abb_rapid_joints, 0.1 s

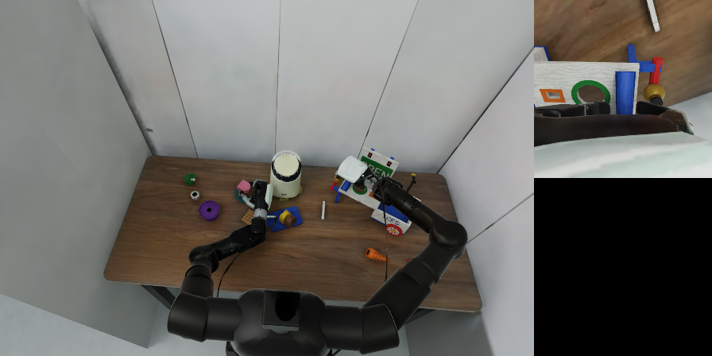R joints -70 -57 86 14 -36 -7 -7, 573 -252 148, 24 -15 -96, 48 88 -2, 30, tips -42 130 170, -41 184 164, -32 123 100, -54 126 97, -74 129 93. L joints -39 16 -62 22 137 13 -51, 569 157 48, 50 82 -27, 85 -52 0, 43, tips 12 121 181, 13 186 175, 16 127 110, 35 129 106, 53 131 102. Camera -137 25 1165, 57 4 -82, 6 -100 0
T_ROB_R: MoveAbsJ [-70.4,-57.2,85.8,14.1,-36.4,-6.8,-6.7], vmax, fine, tool0;
T_ROB_R: g_MoveTo 30.0;
T_ROB_R: Set_thumb [-42.3,129.6,169.9];
T_ROB_R: Set_index [-41.2,184.4,164.0];
T_ROB_R: Set_middle [-32.2,122.7,99.5];
T_ROB_R: Set_ring [-54.0,126.1,97.3];
T_ROB_R: Set_little [-73.6,128.9,93.4];
T_ROB_L: MoveAbsJ [-39.4,15.8,-62.4,22.0,136.6,13.3,-51.1], vmax, fine, tool0;
T_ROB_L: g_MoveTo 43.0;
T_ROB_L: Set_thumb [11.7,121.2,180.8];
T_ROB_L: Set_index [13.4,186.4,175.2];
T_ROB_L: Set_middle [16.4,127.0,109.6];
T_ROB_L: Set_ring [34.7,129.2,105.9];
T_ROB_L: Set_little [52.8,130.6,102.2];

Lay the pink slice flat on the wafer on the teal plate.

T_ROB_R: g_MoveTo 35.7;
T_ROB_R: Set_thumb [-42.3,130.0,169.8];
T_ROB_R: Set_index [-41.1,184.3,164.0];
T_ROB_R: Set_middle [-32.2,122.7,99.4];
T_ROB_L: MoveAbsJ [-39.6,15.8,-62.5,22.1,136.6,13.6,-50.7], vmax, fine, tool0;
T_ROB_L: g_MoveTo 0.3;
T_ROB_L: Set_index [13.4,186.2,175.1];
